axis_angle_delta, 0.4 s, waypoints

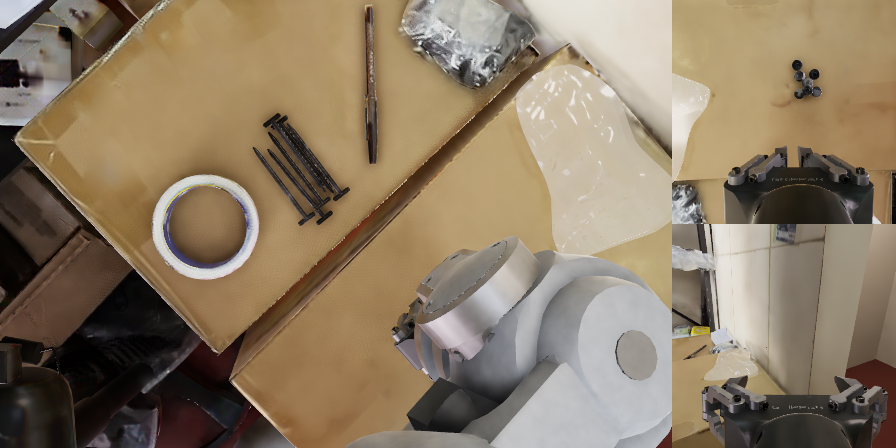R 420 -342 180, 93 26 -28, 27 -96 1, 102. L 511 30 113, -3 -2 -100, -67 74 0, 13. Camera 593 151 720, -3 -7 -100, 2 -100 7

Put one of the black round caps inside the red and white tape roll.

left position: -8.8 -6.8 -0.9; rotation: 0.69 -0.71 0.15 2.2; gripper: 1.4
